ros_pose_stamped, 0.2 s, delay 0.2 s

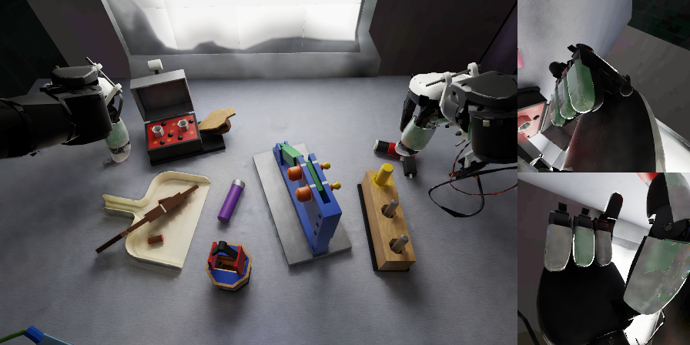R 544 -229 52, 23 63 -74, -94 34 1, 36, tips 47 102 70, 48 41 73, 23 73 8, 36 71 -7, 49 71 -22. L 561 325 51, 12 -21 -97, 85 52 0, 55, tips 25 -114 78, 26 -31 82, 18 -73 13, 35 -70 1, 50 -70 -13. Camera 166 30 500, 57 2 -82, -2 -100 -4
right_pose: {position: {x: 0.5437, y: -0.2290, z: 0.0519}, orientation: {x: -0.533, y: 0.765, z: 0.209, w: 0.294}}
right_gripper: {position: 0.0360}
right_thumb: {thumb_x: 0.0471, thumb_y: 0.1021, thumb_z: 0.0702}
right_index: {index_x: 0.0480, index_y: 0.0413, index_z: 0.0734}
right_middle: {middle_x: 0.0232, middle_y: 0.0727, middle_z: 0.0084}
right_ring: {ring_x: 0.0363, ring_y: 0.0714, ring_z: -0.0073}
right_little: {little_x: 0.0490, little_y: 0.0712, little_z: -0.0217}
left_pose: {position: {x: 0.5610, y: 0.3246, z: 0.0512}, orientation: {x: 0.485, y: 0.866, z: -0.062, w: 0.106}}
left_gripper: {position: 0.0555}
left_thumb: {thumb_x: 0.0251, thumb_y: -0.1135, thumb_z: 0.0777}
left_index: {index_x: 0.0263, index_y: -0.0314, index_z: 0.0818}
left_middle: {middle_x: 0.0178, middle_y: -0.0732, middle_z: 0.0126}
left_ring: {ring_x: 0.0347, ring_y: -0.0701, ring_z: 0.0012}
left_little: {little_x: 0.0504, little_y: -0.0704, little_z: -0.0132}

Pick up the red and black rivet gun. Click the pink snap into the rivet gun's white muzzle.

right_pose: {position: {x: 0.5464, y: -0.2259, z: 0.0396}, orientation: {x: -0.537, y: 0.763, z: 0.222, w: 0.283}}
right_gripper: {position: 0.0415}
right_thumb: {thumb_x: 0.0471, thumb_y: 0.1019, thumb_z: 0.0702}
right_index: {index_x: 0.0480, index_y: 0.0415, index_z: 0.0734}
left_pose: {position: {x: 0.5617, y: 0.3231, z: 0.0385}, orientation: {x: 0.481, y: 0.868, z: -0.064, w: 0.110}}
left_gripper: {position: 0.0362}
left_thumb: {thumb_x: 0.0267, thumb_y: -0.1058, thumb_z: 0.0768}
left_index: {index_x: 0.0272, index_y: -0.0386, index_z: 0.0802}
